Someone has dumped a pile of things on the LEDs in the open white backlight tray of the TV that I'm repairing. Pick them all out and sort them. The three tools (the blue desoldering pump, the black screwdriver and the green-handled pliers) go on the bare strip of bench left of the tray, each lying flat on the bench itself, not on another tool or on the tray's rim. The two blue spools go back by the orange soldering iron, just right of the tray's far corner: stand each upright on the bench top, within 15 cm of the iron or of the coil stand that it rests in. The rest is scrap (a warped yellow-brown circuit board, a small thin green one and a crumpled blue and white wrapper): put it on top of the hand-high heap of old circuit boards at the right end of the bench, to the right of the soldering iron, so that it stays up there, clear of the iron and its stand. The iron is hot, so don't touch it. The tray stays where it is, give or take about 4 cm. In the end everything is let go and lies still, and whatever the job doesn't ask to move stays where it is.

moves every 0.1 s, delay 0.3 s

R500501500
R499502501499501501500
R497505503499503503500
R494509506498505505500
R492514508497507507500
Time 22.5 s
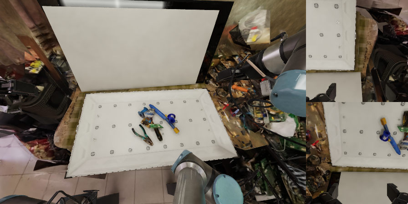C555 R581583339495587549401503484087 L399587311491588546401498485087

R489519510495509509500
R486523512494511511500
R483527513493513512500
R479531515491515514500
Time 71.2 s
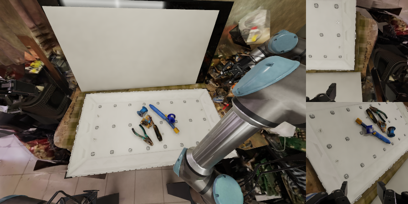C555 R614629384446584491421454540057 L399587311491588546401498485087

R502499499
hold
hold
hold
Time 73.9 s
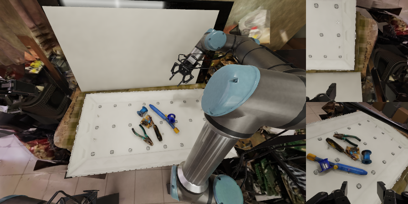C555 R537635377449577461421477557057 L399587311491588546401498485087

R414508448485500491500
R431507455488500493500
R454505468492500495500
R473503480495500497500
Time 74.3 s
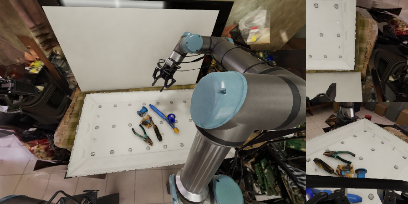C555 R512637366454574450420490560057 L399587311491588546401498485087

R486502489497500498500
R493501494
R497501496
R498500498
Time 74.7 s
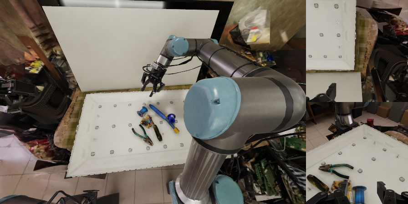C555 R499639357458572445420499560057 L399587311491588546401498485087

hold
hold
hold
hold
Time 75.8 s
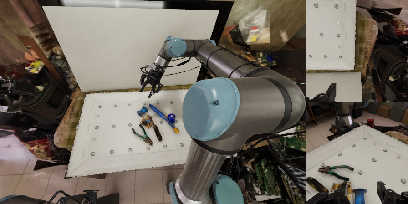C555 R497640356458572444420500560059 L399587311491588546401498485087

R501521500
R501523500
R501524500
R501525500
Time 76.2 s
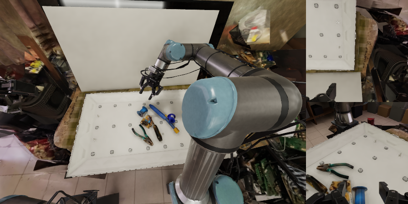C555 R497644356458572444420500560064 L399587311491588546401498485087

R501525500
R501523500
R501523500
R501523500
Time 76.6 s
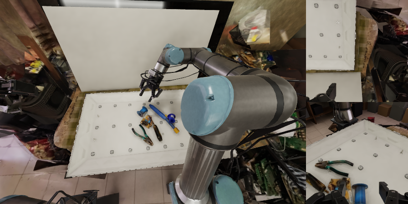C555 R497650356458572444420500560064 L399587311491588546401498485087

R501524500
R501525500
R501525500
R501525500
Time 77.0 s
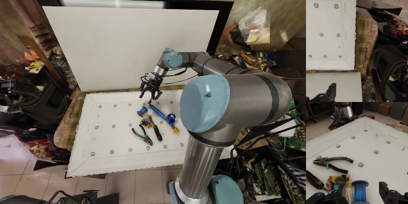C555 R497655356458572444420500560064 L399587311491588546401498485087

R501522500
R501522500
R501522500
R501523500
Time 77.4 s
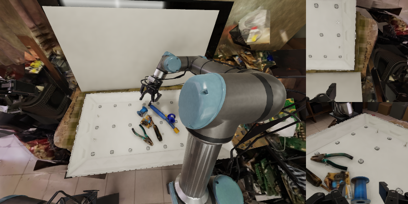C555 R497661356458572444420500560064 L399587311491588546401498485087

R501520500
R501520500
R501521500
R501519500
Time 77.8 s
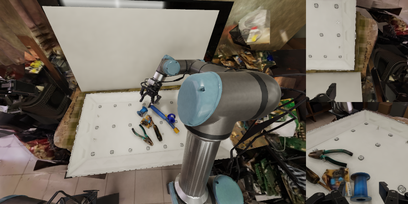C555 R497666356458572444420500560064 L399587311491588546401498485087

R501520500
R501521500
R501519500
R501521500
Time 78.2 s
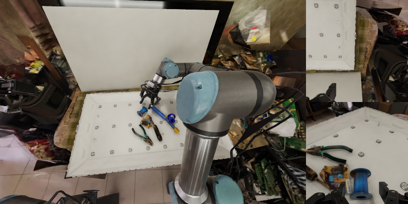C555 R497671356458572444420500560064 L399587311491588546401498485087

R501522500
R501518500
R501517500
R501516500
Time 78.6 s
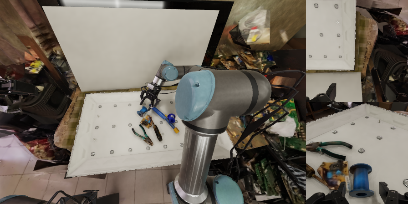C555 R497676356458572444420500560064 L399587311491588546401498485087

R501513500
R501509500
R501506500500500500460
R501503500500500500460
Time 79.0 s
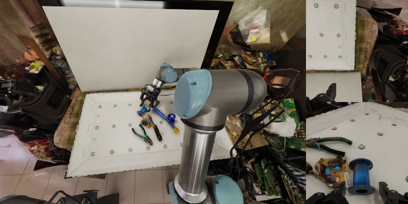C555 R497680356458572444420500560064 L399587311491588546401498485087

R501502500500500500460
hold
R501500500500500500460
R501499500500500500460
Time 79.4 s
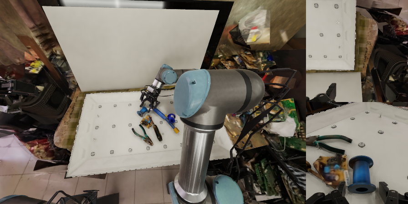C555 R497682356458571444420500560059 L399587311491588546401498485087

R501499500500500500460
R501499500500500500460
hold
hold
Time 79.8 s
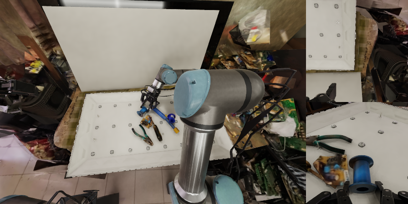C555 R497682356458571444420500560050 L399587311491588546401498485087

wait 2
R501493500
R501487500
R501482500
R500477501
R500475502
R500474501
R500474501
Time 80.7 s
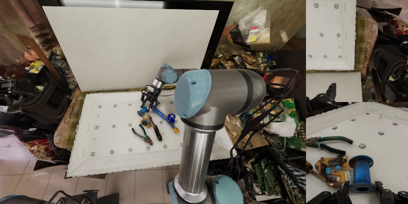C555 R498680356458571444420501560050 L399587311491588546401498485087

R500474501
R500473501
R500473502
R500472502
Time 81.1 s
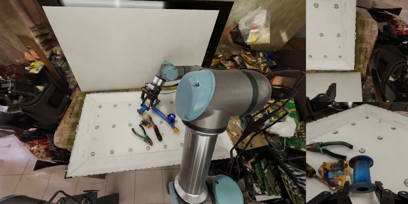C555 R498675356458571444420501560050 L399587311491588546401498485087

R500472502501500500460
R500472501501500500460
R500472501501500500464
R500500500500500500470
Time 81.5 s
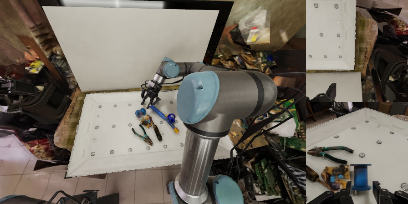C555 R498669356458571444420501560039 L399587311491588546401498485087

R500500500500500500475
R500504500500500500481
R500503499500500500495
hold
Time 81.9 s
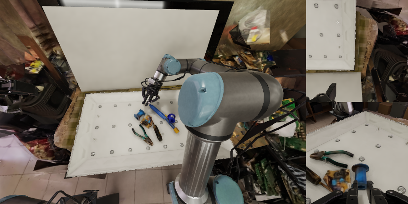C555 R498664356458571444420500560012 L399587311491588546401498485087

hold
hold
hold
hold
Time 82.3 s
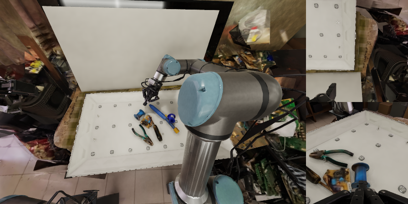C555 R498665356458571444420500560000 L399587311491588546401498485087

R496502497499500498540
R493505493498500497540
R489508489496500495540
R490508490497500496540
R489510489496501495540
R488511488496501495540
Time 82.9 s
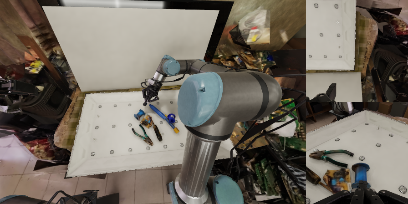C555 R497665355459572444420502560005 L399587311491588546401498485087

R487512487495501494527
R489510489496500495524
R491512490497500496518
R493514492498500497507
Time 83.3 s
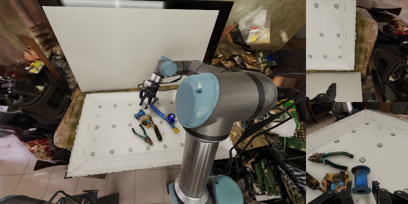C555 R495668353461571442421506560043 L399587311491588546401498485087

R496516494
R498519495
R500520496
R500521497
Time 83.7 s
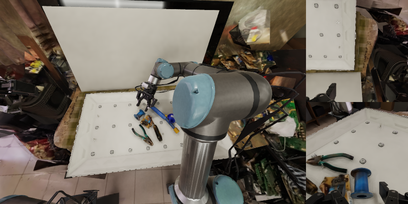C555 R493670350464571440421511560064 L399587311491588546401498485087

R501521497
R501521498
R501521498
R501521498
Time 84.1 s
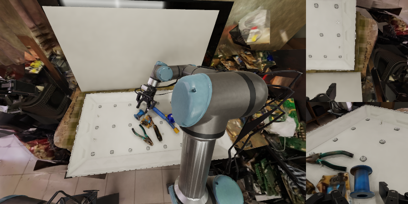C555 R493675349464571440421512560064 L399587311491588546401498485087

R501516498
R501511499
R501507499499500500460
R501504500499500500460
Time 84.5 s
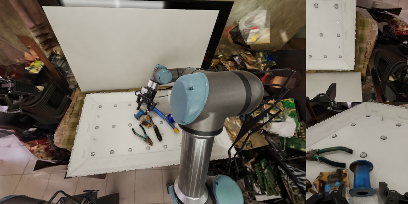C555 R493679349464571440421512560064 L399587311491588546401498485087

R501502500500500500460
hold
R500501500500500500460
R500501500500500500460
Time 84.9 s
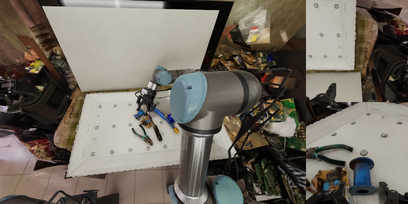C555 R493681349464571439421512560059 L399587311491588546401498485087

R500501500500500500460
R500500500500500500460
hold
hold
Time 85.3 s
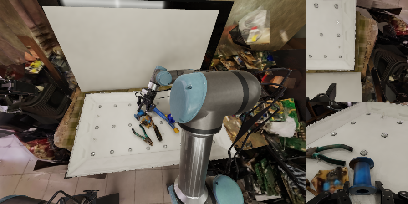C555 R493681349464571439421512560050 L399587311491588546401498485087

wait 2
R500494500
R500488500
R500484500
R500478501
R500476502
R500474502
R500475501
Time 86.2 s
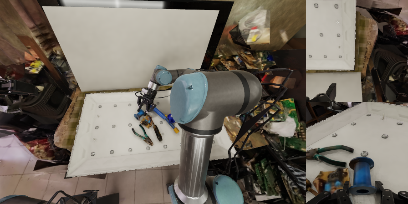C555 R493680348465571439421512560050 L399587311491588546401498485087

R499475501
R499474501
R499474501
R499473501
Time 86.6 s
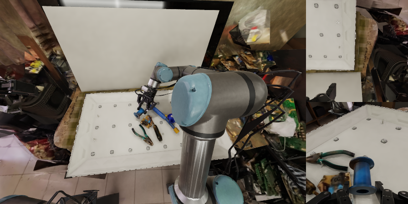C555 R493675348465571439421512560050 L399587311491588546401498485087

R499473501
R499473501
R499473501
R499476500
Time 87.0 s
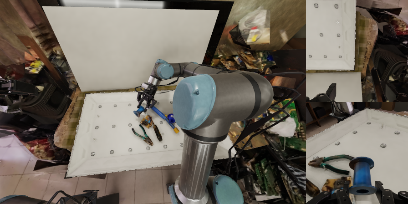C555 R493669349465571439421512560050 L399587311491588546401498485087

R500475500
R500475500
R500474500
R499473501
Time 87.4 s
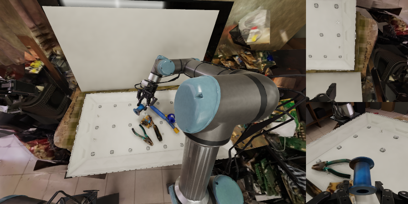C555 R493663349465571439421512560050 L399587311491588546401498485087

R499473501
R499473501
R499473501
R500474500
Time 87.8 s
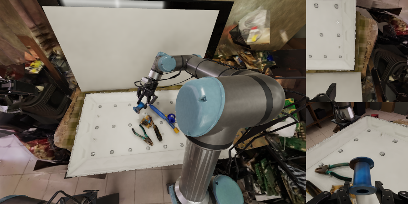C555 R493658349465571439421512560050 L399587311491588546401498485087

R500474500
R500474500
R500473500
R499473501
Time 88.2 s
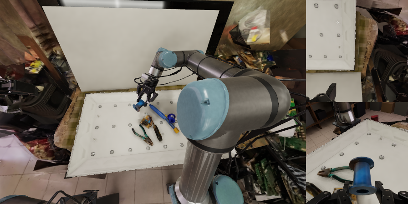C555 R493652349465571439421512560050 L399587311491588546401498485087

R499473501
R499473501
R499473500
R500474500
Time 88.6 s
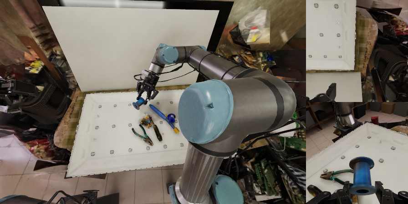C555 R493646349465571439421512560050 L399587311491588546401498485087

R500474500
R500474500
R500474500
R499475500
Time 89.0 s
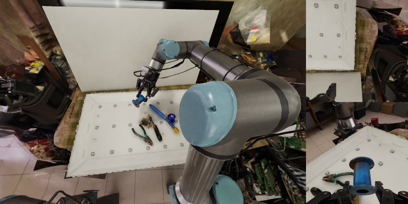C555 R493640349465571439421512560050 L399587311491588546401498485087

R499480500
R499486500
R500491500
R500494500
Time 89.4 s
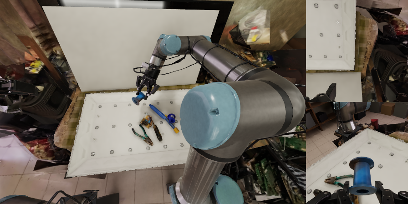C555 R493635349465571439421512560050 L399587311491588546401498485087

R500496500
R500497500
hold
hold
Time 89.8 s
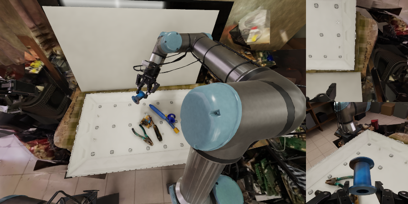C555 R493632349464571439421512560050 L399587311491588546401498485087

hold
hold
R503503503500500499490
R511510509502500496490
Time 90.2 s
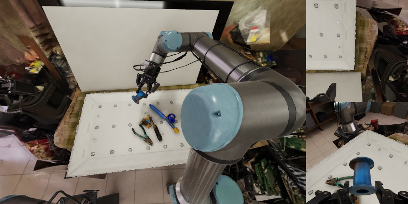C555 R493631349464571439421512560050 L399587311491588546401498485087

R525520520504501491490
R543532533507502485490
R563544547510504479490
R582553560513505473490
R602560571515508468490
R583547558512507474490
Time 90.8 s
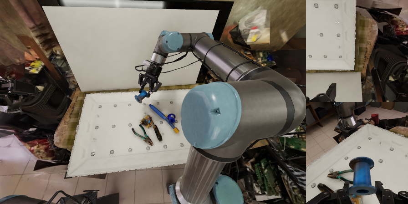C555 R498635353469575442422515561050 L399587311491588546401498485087

R597548564515509471490
R611547570517511467490
R591537556514509473490
R609536564517513468490
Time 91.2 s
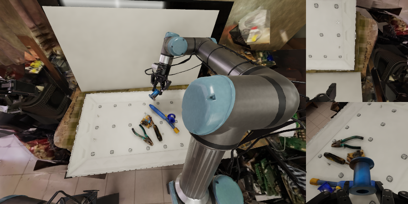C555 R519647368485587453430524567050 L399587311491588546401498485087

R624532568519516464490
R602524554515513471490
R618520557518516467490
R629514556520519464490
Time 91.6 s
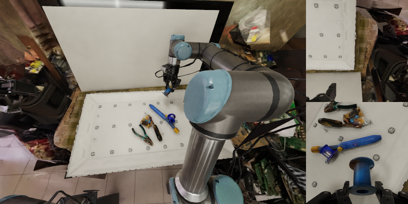C555 R542657384504594466443530576050 L399587311491588546401498485087

R604510543517516471490
R615504542519518468490
R620497538520520467490
R628490534522522464490
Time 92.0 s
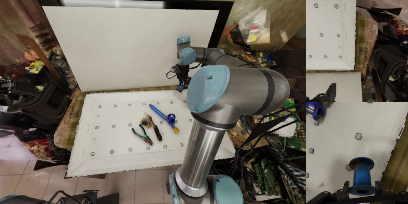C555 R570662399527594479462530588050 L399587311491588546401498485087

R601491525517518471490
R598487518517518472490
R589484512516517474490
R584483508516516475490
